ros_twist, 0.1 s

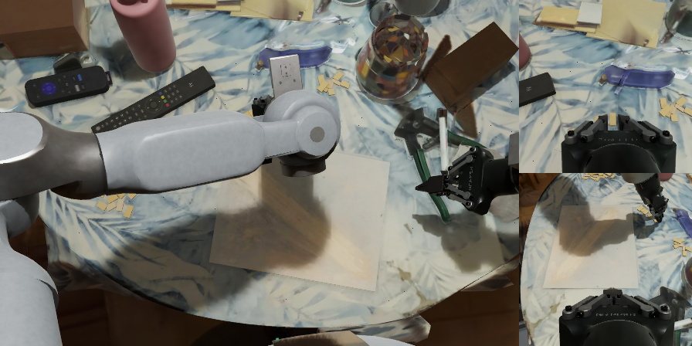R 297 -219 97, 16 55 -82, 96 -28 0, 0. L 500 -28 11, 50 2 -87, 4 -100 0, 17. Camera 98 47 1018, 26 -3 -96, -12 -99 0

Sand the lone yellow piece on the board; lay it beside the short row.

right_twist: {linear: {x: 0.000, y: 0.000, z: 0.000}, angular: {x: 0.00, y: 0.00, z: 0.00}}
right_gripper: {position: 0.000}
left_twist: {linear: {x: 0.003, y: -0.002, z: 0.090}, angular: {x: 0.00, y: -0.02, z: 0.00}}
left_gripper: {position: 0.018}
